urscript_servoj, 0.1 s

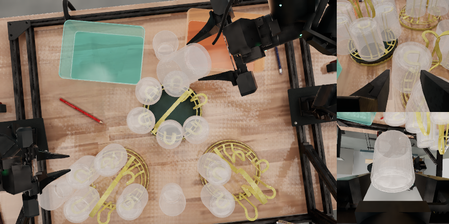R joints -31 80 77 -30 -37 -24, 115 -67 331, -16 88 -44, -98 -21 -5, 70. L joints -45 35 42 -52 -41 -29, -70 257 238, 1 -84 -54, -100 4 -8, 29. Camera 0 9 799, 4 -1 -100, -11 -99 1
servoj([-0.5352, 1.3916, 1.3397, -0.5180, -0.6408, -0.4246]) # right
rq_move(32) # right
servoj([-0.7783, 0.6095, 0.7301, -0.8996, -0.7207, -0.4996]) # left
rq_move(163) # left

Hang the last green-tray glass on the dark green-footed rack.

servoj([-0.5294, 1.4128, 1.4391, -0.6913, -0.6001, -0.4809]) # right
rq_move(73) # right
servoj([-0.9151, 0.7262, 0.7965, -1.0497, -0.7400, -0.6873]) # left
rq_move(160) # left
